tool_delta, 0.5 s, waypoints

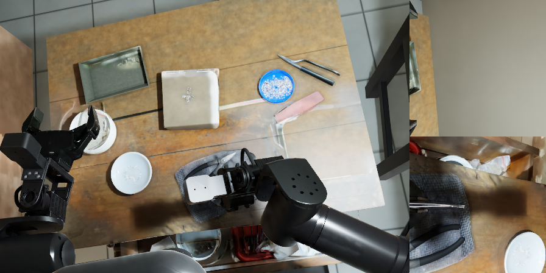R -128 962 84, -49 87 -10, -20 0 98, 6. L -404 764 254, 2 25 97, 100 -1 -1, 107. Camera 991, -16 96 22, 99 16 0

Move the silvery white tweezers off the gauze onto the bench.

R515499476500500500494
